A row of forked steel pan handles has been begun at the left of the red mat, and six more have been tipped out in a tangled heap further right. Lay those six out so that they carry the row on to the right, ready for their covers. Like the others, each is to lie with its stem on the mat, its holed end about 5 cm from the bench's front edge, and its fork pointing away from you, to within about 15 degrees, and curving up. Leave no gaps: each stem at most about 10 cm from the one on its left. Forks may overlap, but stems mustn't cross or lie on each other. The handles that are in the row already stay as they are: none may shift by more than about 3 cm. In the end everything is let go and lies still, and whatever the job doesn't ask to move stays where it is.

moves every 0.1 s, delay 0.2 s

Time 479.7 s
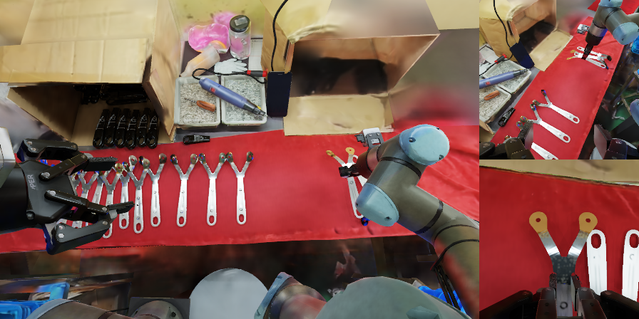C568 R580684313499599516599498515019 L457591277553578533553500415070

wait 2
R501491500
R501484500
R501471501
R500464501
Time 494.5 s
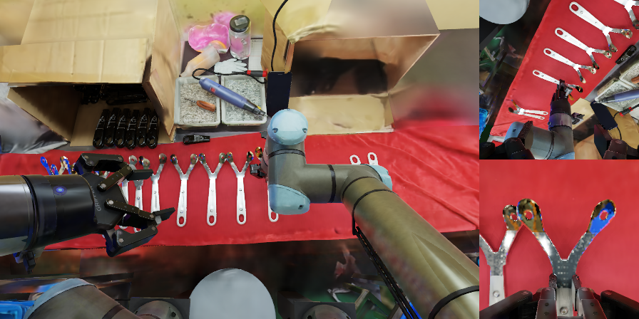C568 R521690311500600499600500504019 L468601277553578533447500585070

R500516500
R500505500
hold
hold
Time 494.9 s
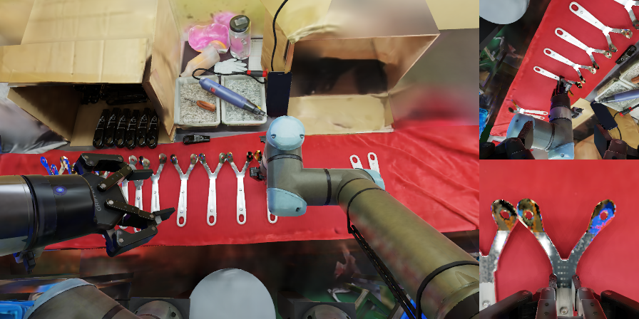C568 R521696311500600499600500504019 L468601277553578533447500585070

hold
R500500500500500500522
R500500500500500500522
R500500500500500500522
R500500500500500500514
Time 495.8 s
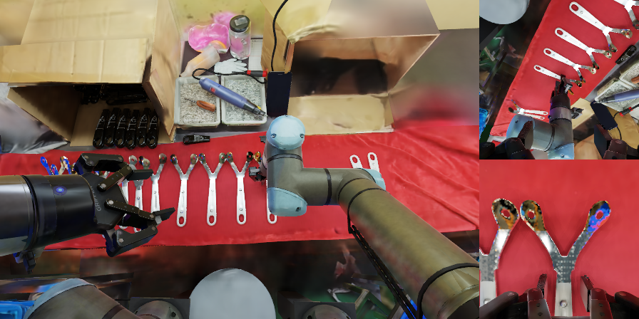C568 R521690310500600499600500503041 L468601277553578533447500585070

R535465501500522499500
R543464500500522499500
R531476500500534500500
R513489500501546500500
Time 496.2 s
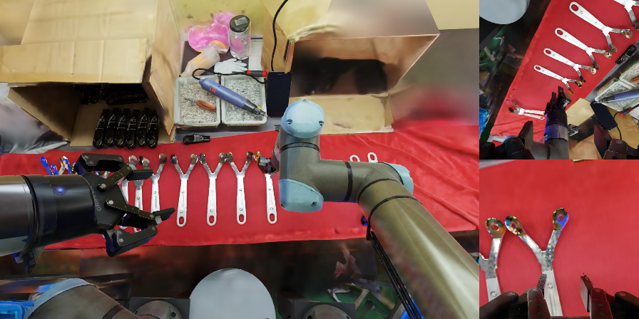C568 R531679310500600499598500481041 L468601277553578533447500585070

R500499501500555500500
R500500501500555499500
R500499501500555499500
R500499501500554499500
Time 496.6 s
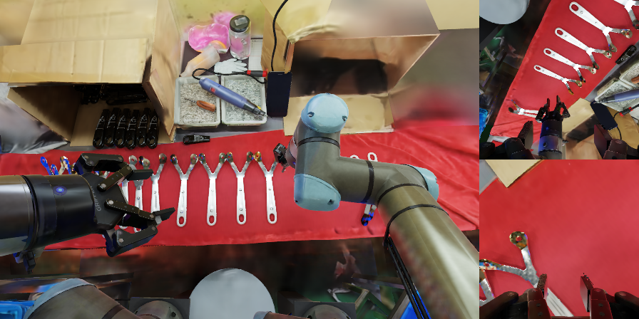C568 R535676310500600499568499427041 L468601277553578533447500585070

R500499501501554500500
R500499500500554500500
R500499500500555500500
R500499500500555499500
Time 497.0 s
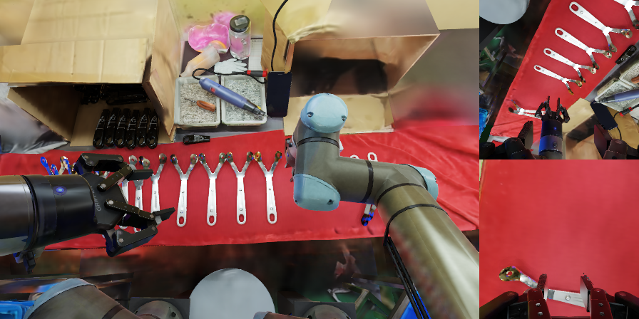C568 R534676310500600499497499400041 L468601277553578533447500585070

R500499501500555499500
R500499501500555499500
R500500500500534500500
R500500500500514500500
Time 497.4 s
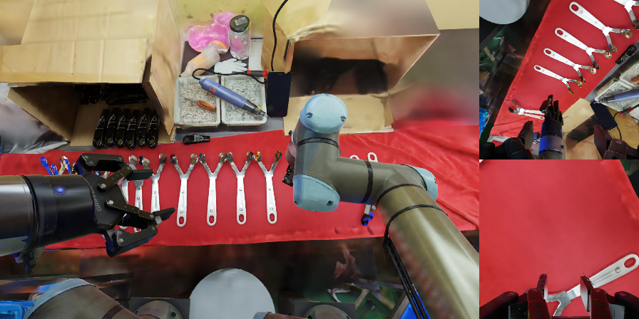C568 R535676310500600499439499420041 L468601277553578533447500585070

hold
hold
hold
R515498506500506498500
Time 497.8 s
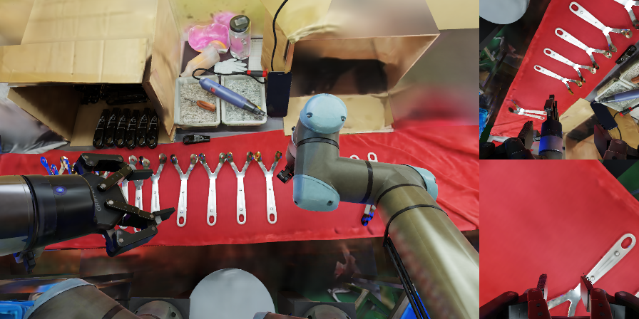C568 R535676310500600499430499428041 L468601277553578533447500585070

R552493520499519494500
R601486531499535489500
R633482530498545486500
R632482517498544486500
R596487506498532490500
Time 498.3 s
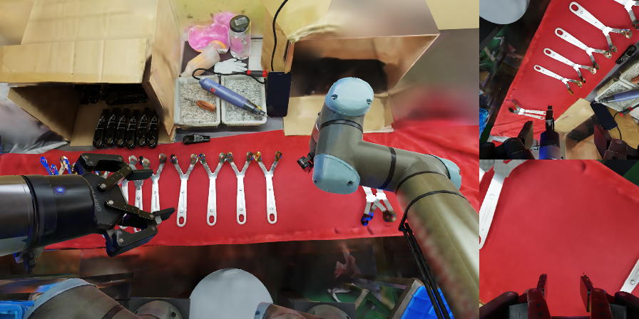C568 R564672319510599496410507458041 L468601277553578533447500585070

R546493501499515495500
R512498500500504499500
hold
hold
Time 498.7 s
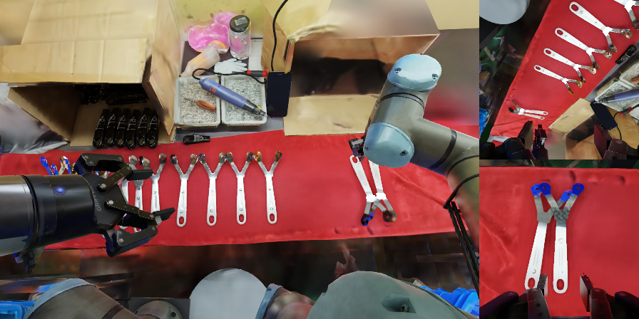C568 R588669321517598491402515484041 L468601277553578533447500585070

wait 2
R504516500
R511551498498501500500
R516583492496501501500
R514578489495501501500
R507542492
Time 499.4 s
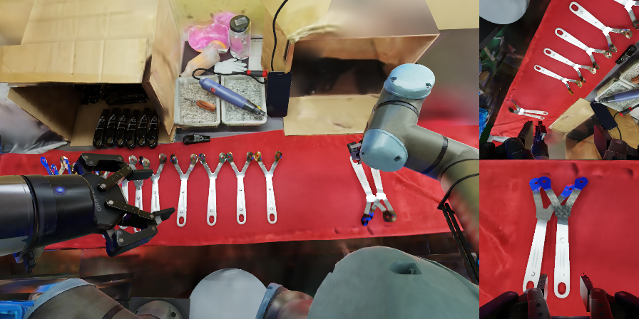C568 R591684320516598489402515484041 L468601277553578533447500585070

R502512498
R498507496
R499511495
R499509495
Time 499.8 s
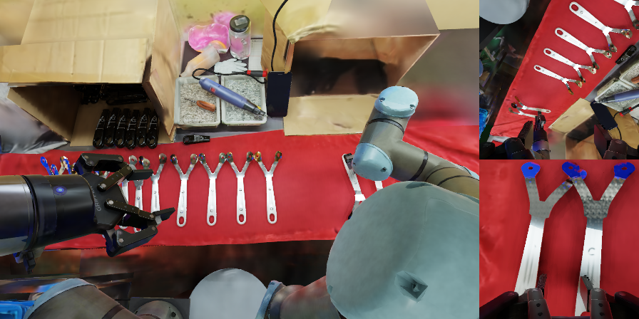C568 R593692319517598488402515484041 L468601277553578533447500585070

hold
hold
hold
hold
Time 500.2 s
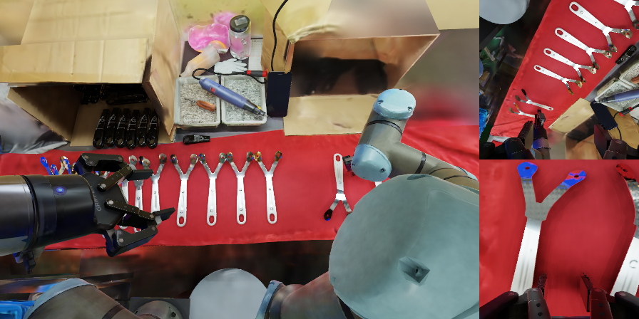C568 R593694318516598486402514484041 L468601277553578533447500585070

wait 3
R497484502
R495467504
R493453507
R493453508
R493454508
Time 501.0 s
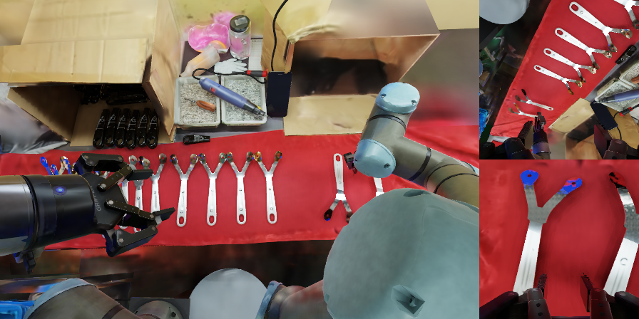C568 R591686319516598486402513484041 L468601277553578533447500585070

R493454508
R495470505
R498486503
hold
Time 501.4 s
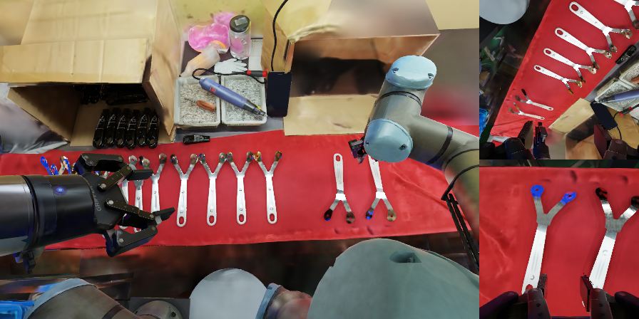C568 R589670321516598486402514484041 L468601277553578533447500585070

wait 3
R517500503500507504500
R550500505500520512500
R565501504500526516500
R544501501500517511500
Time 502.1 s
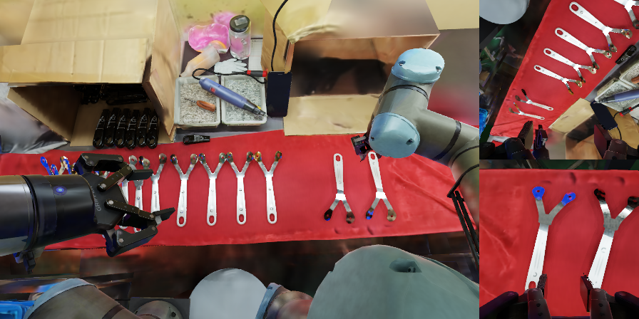C568 R599670322505599485400505498041 L468601277553578533447500585070

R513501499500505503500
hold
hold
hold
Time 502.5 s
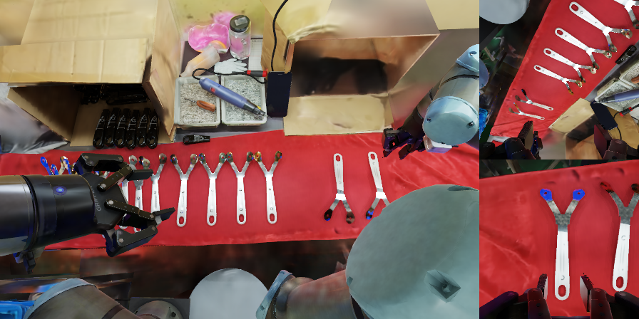C568 R606670323498599485400499508041 L468601277553578533447500585070

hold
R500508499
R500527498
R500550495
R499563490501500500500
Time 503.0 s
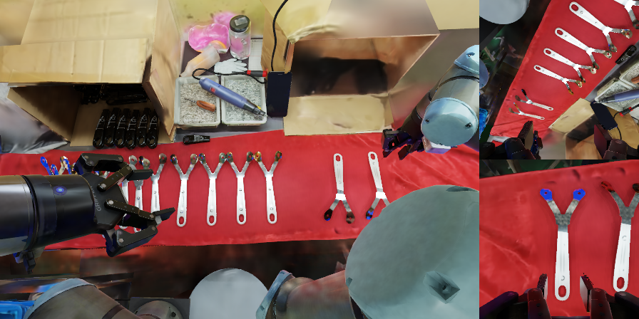C568 R606673322498599485400500508041 L468601277553578533447500585070

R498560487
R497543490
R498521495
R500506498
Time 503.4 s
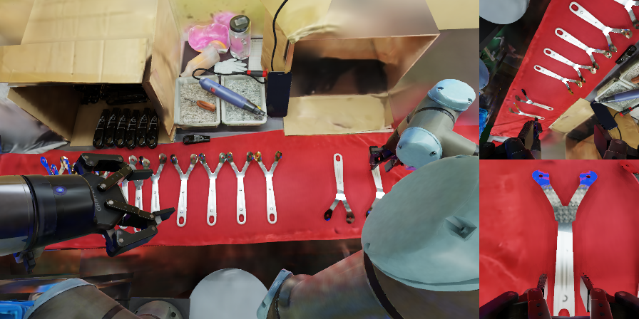C568 R605694319499599486400500508041 L468601277553578533447500585070

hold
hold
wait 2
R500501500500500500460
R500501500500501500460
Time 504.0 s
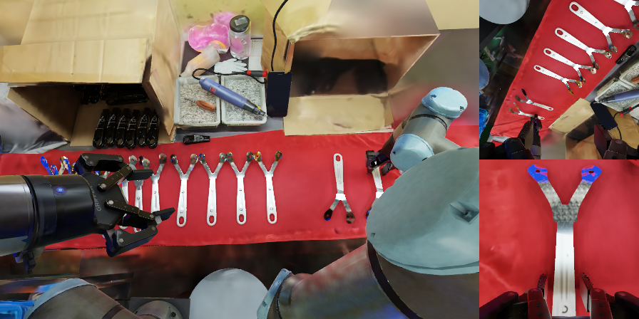C568 R606695318499599486400500508041 L468601277553578533447500585070

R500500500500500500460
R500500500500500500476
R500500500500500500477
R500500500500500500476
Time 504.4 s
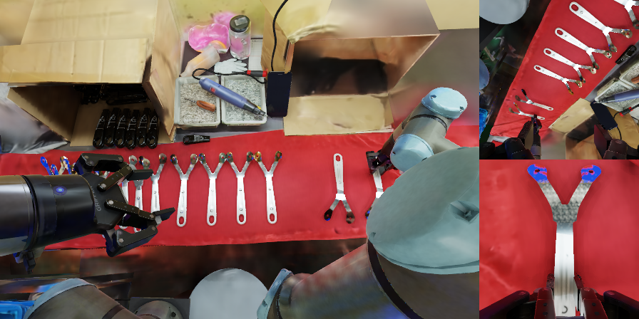C568 R606695318498599486400500508024 L468601277553578533447500585070

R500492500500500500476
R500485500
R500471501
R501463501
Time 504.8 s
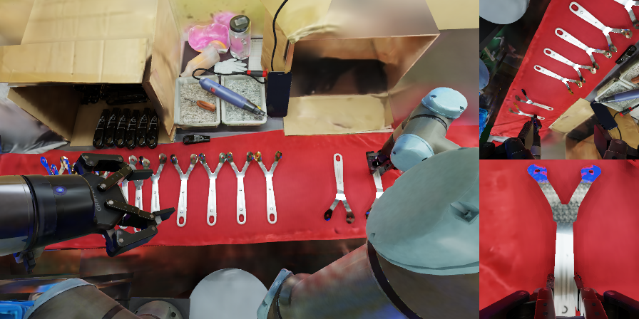C568 R605693318498599485400499508024 L468601277553578533447500585070

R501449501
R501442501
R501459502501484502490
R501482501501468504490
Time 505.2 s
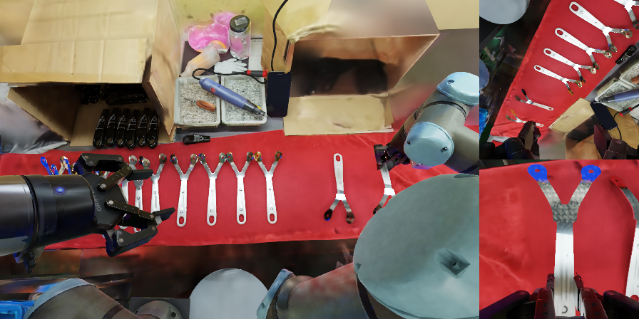C568 R605677318498599485400499508024 L468601277553578533447500585070

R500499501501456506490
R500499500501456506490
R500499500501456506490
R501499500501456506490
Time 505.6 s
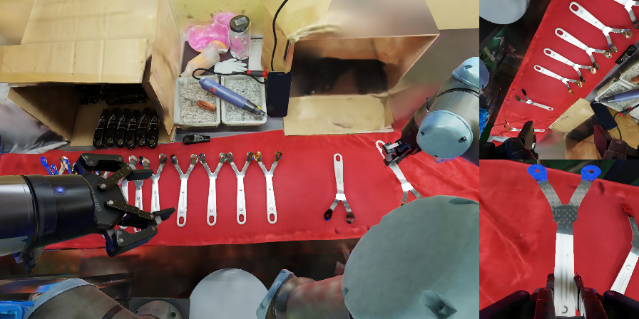C568 R605673318498599486410492456024 L468601277553578533447500585070

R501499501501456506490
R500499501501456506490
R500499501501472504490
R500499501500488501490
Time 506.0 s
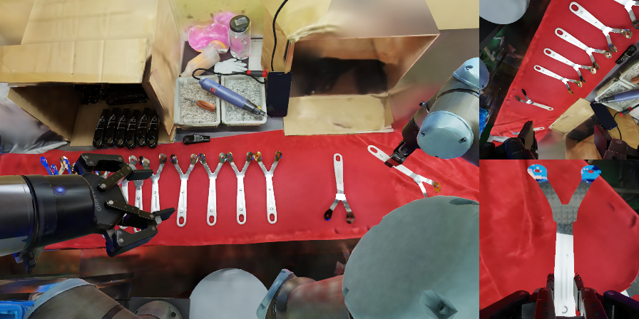C568 R605673318498599486442487419024 L468601277553578533447500585070

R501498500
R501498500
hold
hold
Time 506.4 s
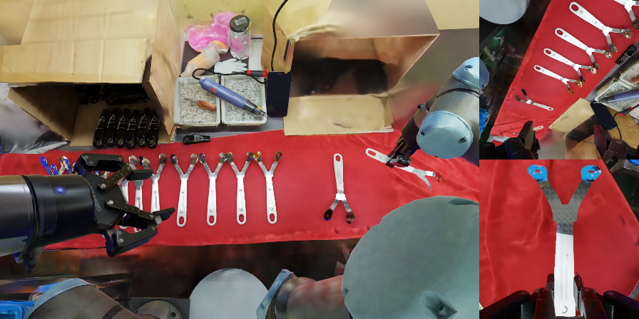C568 R605673318499599485451487414024 L468601277553578533447500585070

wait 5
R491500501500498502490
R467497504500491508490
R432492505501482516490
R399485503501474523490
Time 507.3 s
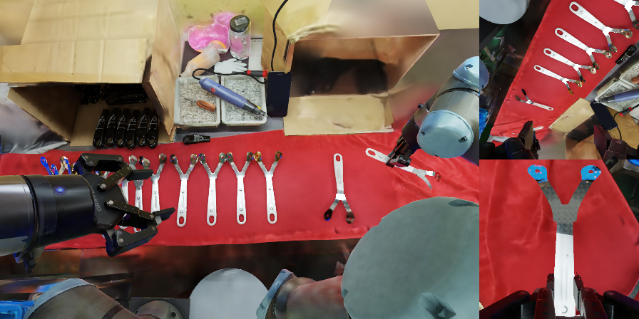C568 R602672319496599485454485412024 L468601277553578533447500585070

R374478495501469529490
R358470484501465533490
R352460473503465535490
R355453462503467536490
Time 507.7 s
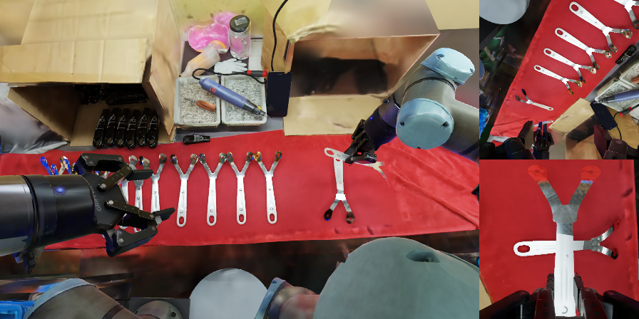C568 R560665317469593480496478403024 L468601277553578533447500585070

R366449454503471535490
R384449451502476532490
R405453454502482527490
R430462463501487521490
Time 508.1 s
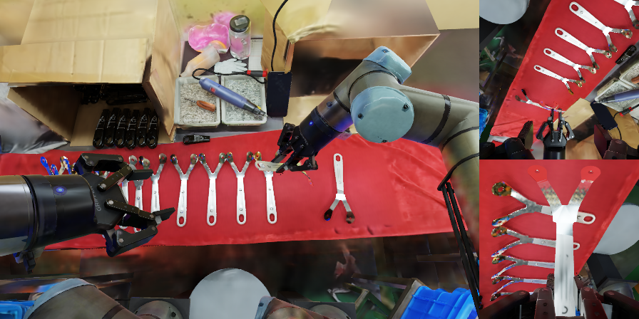C568 R510647301442574466541490409024 L468601277553578533447500585070

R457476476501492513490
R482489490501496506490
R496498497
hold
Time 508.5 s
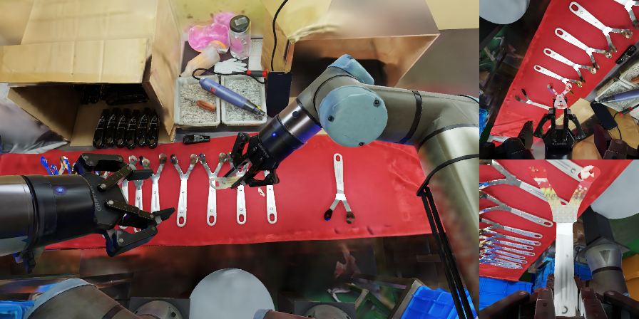C568 R491637291433562459553500415024 L468601277553578533447500585070

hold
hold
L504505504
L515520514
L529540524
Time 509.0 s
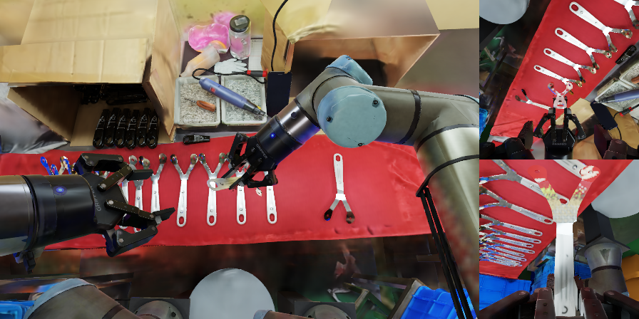C568 R491637291433562459553501415024 L468601277553578533447500585070

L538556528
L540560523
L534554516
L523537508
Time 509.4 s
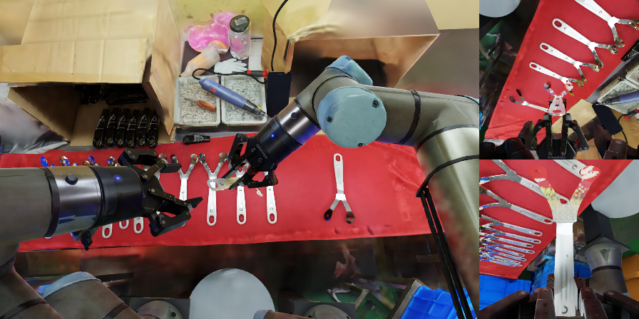C568 R491637291433562459553501415024 L480618286553578533447500585070

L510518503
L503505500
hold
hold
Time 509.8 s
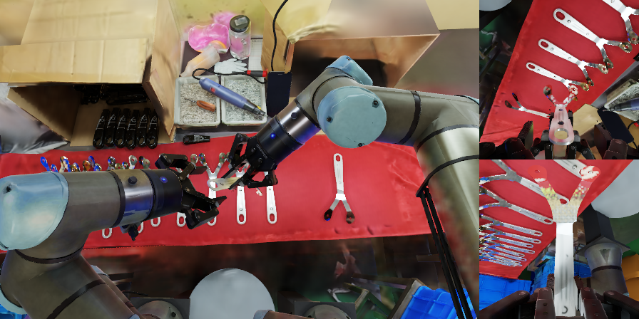C568 R491637291433562459553501415024 L486627288553578533447500585070

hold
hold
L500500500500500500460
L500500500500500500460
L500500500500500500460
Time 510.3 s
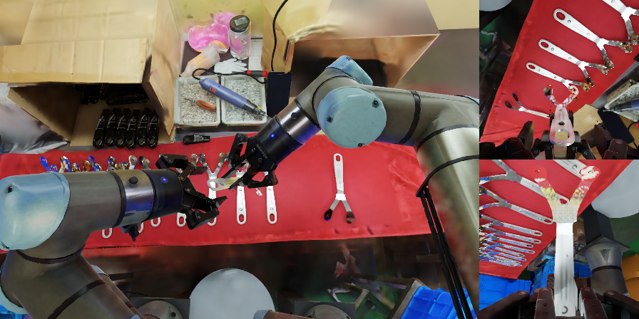C568 R491637291433562459553501415024 L486627288553578533447500585070

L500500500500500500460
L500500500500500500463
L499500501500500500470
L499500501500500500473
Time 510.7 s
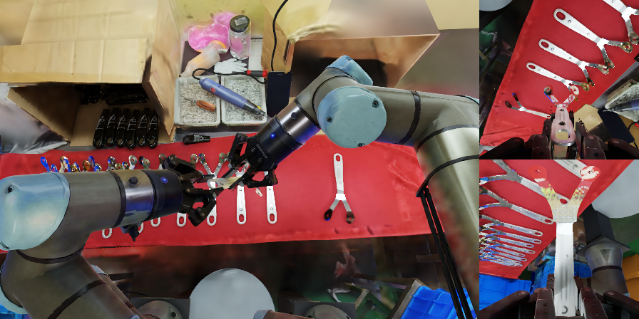C568 R491637291433562459553501415024 L486627288553578532448500585027

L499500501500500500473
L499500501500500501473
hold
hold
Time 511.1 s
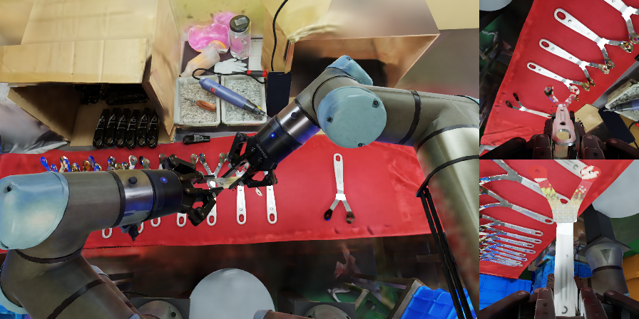C568 R491637291433562459553501415024 L486627288553578532448501585027

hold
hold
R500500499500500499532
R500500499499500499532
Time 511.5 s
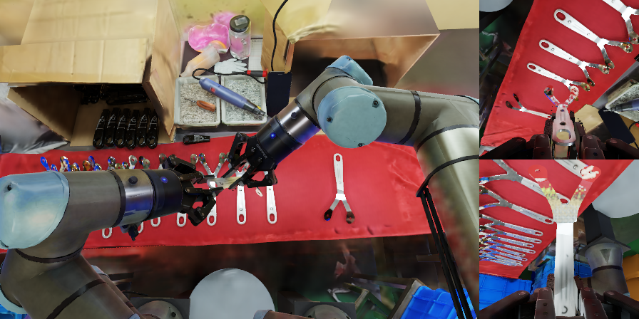C568 R491637291433562459553501415024 L486627288553578532448500585027

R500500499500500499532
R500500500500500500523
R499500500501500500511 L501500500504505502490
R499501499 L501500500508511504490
